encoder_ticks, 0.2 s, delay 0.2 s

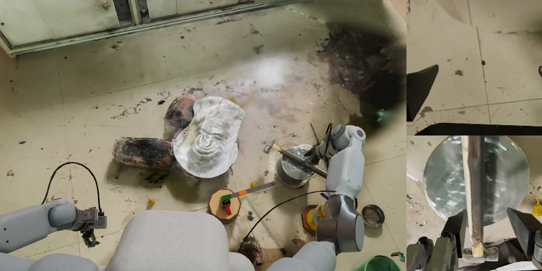R joints -21 54 12 39 148 7 78, 558 -456 175, 13 26 -96, -88 47 1, 46. L joints -1 -7 89 -106 -18 19 26, 227 363 135, 4 -17 -98, -99 -17 -1, 101. Camera -7 -37 1476, 45 1 -89, 5 -100 2
1806,2659,2186,2493,3734,2127,2935,46,2036,1964,3064,838,1841,2268,2345,101

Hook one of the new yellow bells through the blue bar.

1775,2655,2227,2463,3823,1952,2977,44,2036,1964,3064,838,1841,2268,2345,101
